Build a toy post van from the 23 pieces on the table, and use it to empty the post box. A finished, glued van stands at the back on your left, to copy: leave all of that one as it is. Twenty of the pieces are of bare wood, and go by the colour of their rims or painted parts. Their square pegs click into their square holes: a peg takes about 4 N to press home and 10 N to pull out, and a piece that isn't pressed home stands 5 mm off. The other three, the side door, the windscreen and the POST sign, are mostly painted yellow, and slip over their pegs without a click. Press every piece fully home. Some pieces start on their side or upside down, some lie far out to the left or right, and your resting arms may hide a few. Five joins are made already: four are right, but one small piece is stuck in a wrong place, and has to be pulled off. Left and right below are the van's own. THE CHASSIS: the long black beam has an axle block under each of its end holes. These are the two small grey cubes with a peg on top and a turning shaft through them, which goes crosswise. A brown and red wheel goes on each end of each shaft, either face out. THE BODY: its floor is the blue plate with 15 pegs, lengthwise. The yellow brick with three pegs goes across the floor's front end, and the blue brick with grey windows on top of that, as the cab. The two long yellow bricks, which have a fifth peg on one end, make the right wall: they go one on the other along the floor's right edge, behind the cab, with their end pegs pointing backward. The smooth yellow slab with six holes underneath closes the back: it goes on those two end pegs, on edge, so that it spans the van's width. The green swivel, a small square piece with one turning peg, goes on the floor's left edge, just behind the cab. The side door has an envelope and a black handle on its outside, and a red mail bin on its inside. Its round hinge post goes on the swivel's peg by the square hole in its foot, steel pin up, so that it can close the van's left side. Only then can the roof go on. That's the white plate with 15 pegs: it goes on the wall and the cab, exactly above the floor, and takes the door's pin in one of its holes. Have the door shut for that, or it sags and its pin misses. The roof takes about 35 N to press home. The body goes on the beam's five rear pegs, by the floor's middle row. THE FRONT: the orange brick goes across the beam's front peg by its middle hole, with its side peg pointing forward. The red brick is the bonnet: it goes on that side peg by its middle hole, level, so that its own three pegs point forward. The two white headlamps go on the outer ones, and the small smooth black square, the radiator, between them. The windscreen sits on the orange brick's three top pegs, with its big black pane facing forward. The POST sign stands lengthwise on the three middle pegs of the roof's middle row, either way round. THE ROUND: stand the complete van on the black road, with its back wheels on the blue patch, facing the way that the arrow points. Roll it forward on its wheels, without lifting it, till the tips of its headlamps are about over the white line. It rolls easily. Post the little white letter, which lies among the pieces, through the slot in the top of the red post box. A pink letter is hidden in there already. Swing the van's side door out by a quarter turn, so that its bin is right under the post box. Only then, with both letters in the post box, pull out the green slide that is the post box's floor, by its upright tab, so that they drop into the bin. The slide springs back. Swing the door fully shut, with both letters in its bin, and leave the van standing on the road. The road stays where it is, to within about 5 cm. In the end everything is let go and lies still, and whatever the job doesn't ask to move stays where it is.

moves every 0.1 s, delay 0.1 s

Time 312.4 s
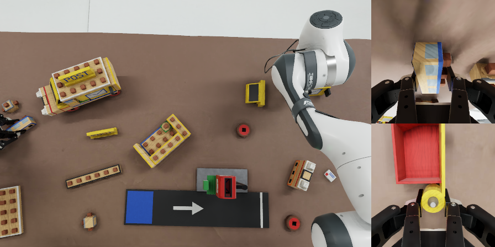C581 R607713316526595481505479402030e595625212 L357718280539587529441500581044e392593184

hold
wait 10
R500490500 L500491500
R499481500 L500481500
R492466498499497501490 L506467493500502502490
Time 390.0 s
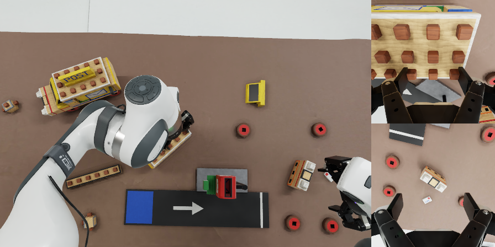C581 R588650234500600500480500598087e589582114 L498695267517597481574500567078e425595182

L501501501
L501500501
L501500501
L501501501
hold
L501501501
L501502501
L501503501
L501503501
L501504501
L501504501
L501504501
L501504501
L501504501
L501504501
L501504501
L501504501
L501504501
L501504501
L501504501
L502504502
L503504502
L503504503
L503504502
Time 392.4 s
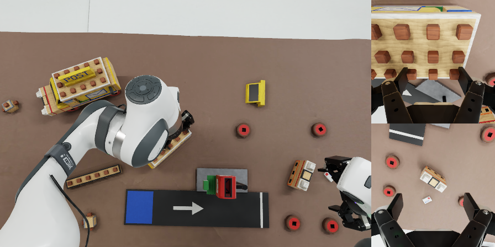C581 R588650234500600500480500598087e589582114 L498695267517597481574500567078e425596182

L503502502
L504498502
L504498502
L504498502
L503498502
L503498501
L503498501
L503498501
L503498501
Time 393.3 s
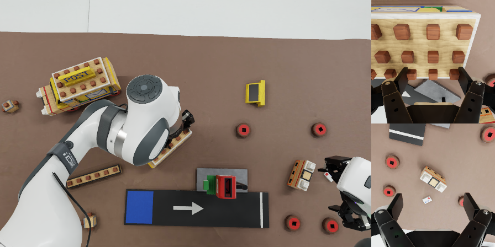C581 R588650234500600500480500598087e589582114 L498696268518597481574500567078e425596183

L503498500
L502498500
L501498499
L501499498
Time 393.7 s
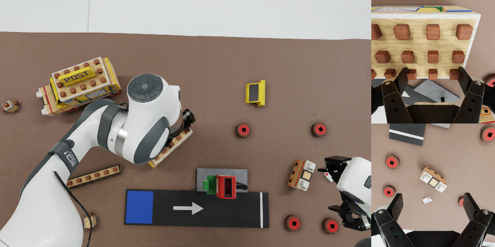C581 R588650234500600500480500598087e589582114 L499696269518597481574500567078e425597184

L501499498
L500499498
L500499498
L500499498
L500499498
L500499498
L500499498
L500499498
L499499498
L499499498
L499499498
L499499498
L499499498
L499499498
L499502498
L499505498
L498508498
L498510498499500500490
L498513498
L498515498498500500490
L498518498
L498521498
L498524498
L497526498497500501490
L497529498
L497532497497500501490
L497535497497500501490
L497538497497500501490
L497540497497500501490
L497543497496500501490
L496546497496500501490
L496549497496500501490
L496551496496500502490
L496554496496500502490
L496557496495500502490
L496559496495500502490
L495562496495500502490
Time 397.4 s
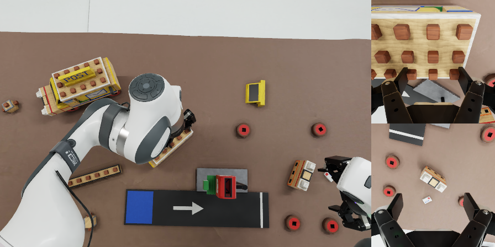C581 R588650234500600500480500598087e589582114 L499697268518596480574500567078e426597184

L495565496495500502490
L495567496495500502490
L495569495495500502490
L495571495495501502490
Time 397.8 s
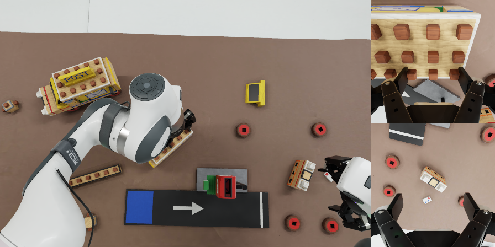C581 R588650234500600500480500598087e589582114 L499698269518596480574501567078e426598185

L494572495495501502490
L500500500500500500490
L500500500
L500496500
L500496500
L500496500500500500514
L500496501500500500508
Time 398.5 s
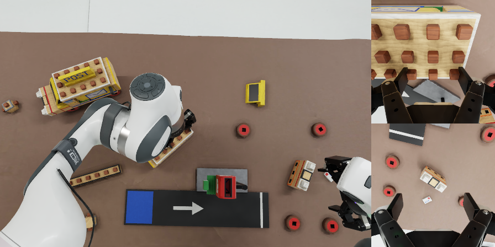C581 R588650234500600500480500598087e589582114 L499698268518596480574501567078e426598185

L499496501500500500508
L499496502500500500505
L498499502
L497502501
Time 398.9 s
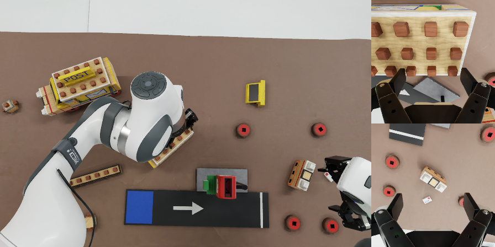C581 R588650234500600500480500598087e589582114 L500696268518596479575501567086e426598185

L497503500
L498503499
L499503499
L500503499
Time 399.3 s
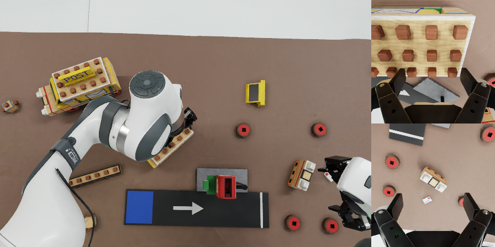C581 R588650234500600500480500598087e589582114 L499696269517596479574501567086e426598185

L500503499
L500502499
hold
hold
hold
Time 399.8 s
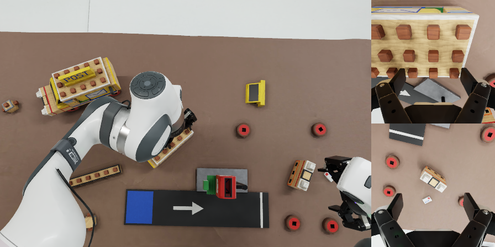C581 R588650234500600500480500598087e589582114 L499697268517596479574501567086e426598185

hold
L499490503
L497480505
L486466508
L475455509
L464454509501504500476
L457458508501508499476
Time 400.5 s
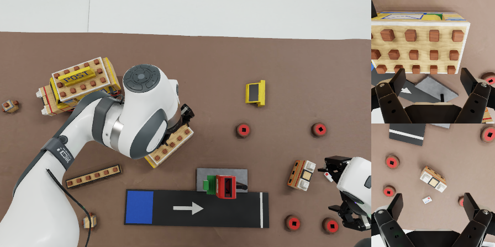C581 R588650234500600500480500598087e589582114 L495688271517596480574501567085e424596183

L454465507502510499477
L466477504501508499492
L465482503502510500500
L463484502502512500500
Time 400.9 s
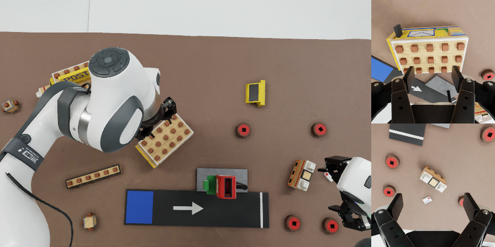C581 R588650234500600500480500598087e589582114 L484680274517597481578499563062e420593181

L456483502503513500500
L449482503504514500500
L445482502504515500500
L444483501504516501500
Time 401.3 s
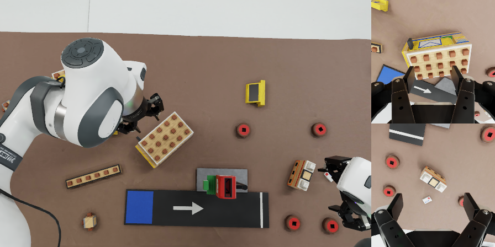C581 R588650234500600500480500598087e589582114 L474676277517597481584495554061e417592180

L444486501505517501500
L444488501505518502500
L445490501505519502500
L444491501505519502500
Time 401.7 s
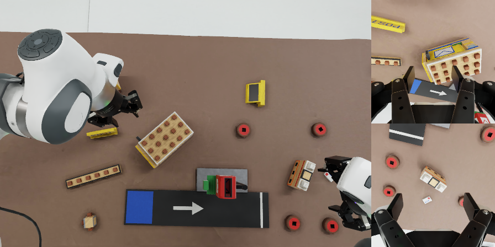C581 R588650234500600500480500598087e589582114 L458672280516597483592491539061e412589177

L444492501505520502500
L446493501505519502500
L446494500505520502500
L446495500505520503500
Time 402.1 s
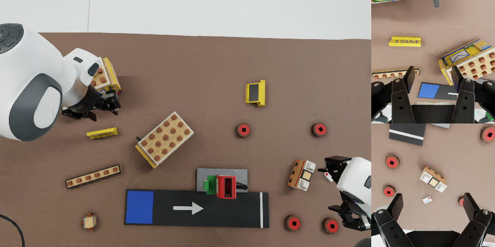C581 R588650234500600500480500598087e589582114 L443671283515598486597489521061e409588176

L449496500504519503500
L449496501504519503500
L449496502505520503500
L451497502505519503500
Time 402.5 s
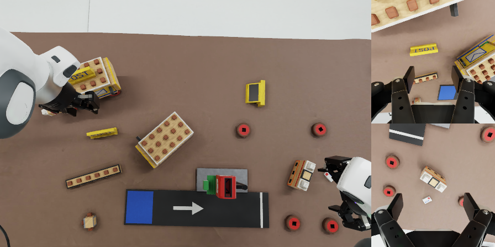C581 R588650234500600500480500598087e589582114 L429671285512598487599488504061e406587175

L450497502505520503500
L449497503505520503500
L452497503505519503500
L451498504505519503500
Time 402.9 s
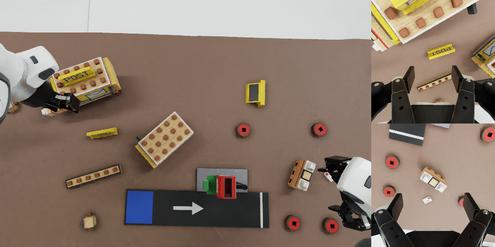C581 R588650234500600500480500598087e589582114 L417671286511599488598488488061e404587175

L450499505505520503500
L452499505505519503500
L451502506505519503500
L450505507505519504500
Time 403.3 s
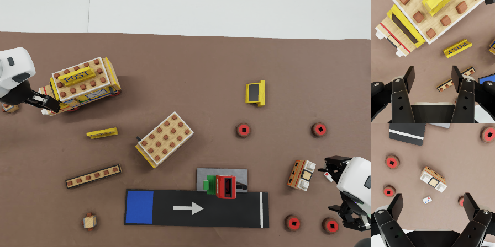C581 R588650234500600500480500598087e589582114 L404671288509599491595488470061e401587175

L451507507505519504500
L451510508504519504500
L450513509504519504500
L449516511503519504500
